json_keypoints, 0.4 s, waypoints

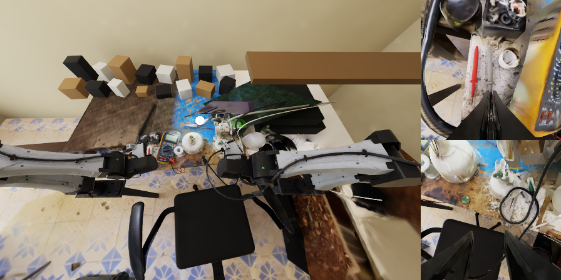R 96 -122 109, 45 24 -86, 42 -91 -4, 47. L 138 268 27, 52 -3 -85, 23 -96 17, 7. Camera -68 -34 657, 45 -2 -89, -1 -100 1
{"right": {"points": [42.3, -150.7, 212.2, 82.6, -91.2, 110.4, 110.3, -151.8, 107.8]}, "left": {"points": [75.4, 271.7, 129.4, 140.8, 255.5, 29.2, 134.5, 281.4, 24.6]}}

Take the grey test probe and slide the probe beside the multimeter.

{"right": {"points": [43.1, -158.0, 205.3, 83.3, -102.7, 101.1, 111.1, -164.0, 101.0]}, "left": {"points": [75.2, 276.2, 123.8, 140.6, 266.8, 23.1, 136.2, 286.2, 20.4]}}
